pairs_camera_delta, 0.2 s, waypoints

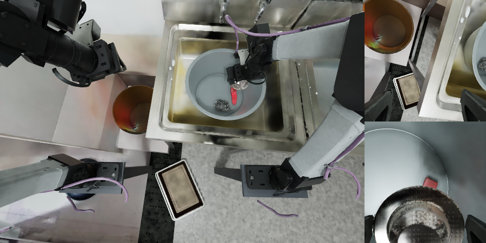R 245 -186 652, -3 4 100, 98 -19 3, 86. L -195 -140 420, 18 -8 98, 95 -24 -19, 63. Camera 712, -1 -27 -96

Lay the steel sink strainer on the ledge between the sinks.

R: position x=+25 y=-5 z=-37 rotation rx=+2.5 ry=-1.3 rz=-2.5 grip=-7 | L: position x=+24 y=+2 z=+20 rotation rx=-0.2 ry=+0.3 rz=-3.5 grip=-6
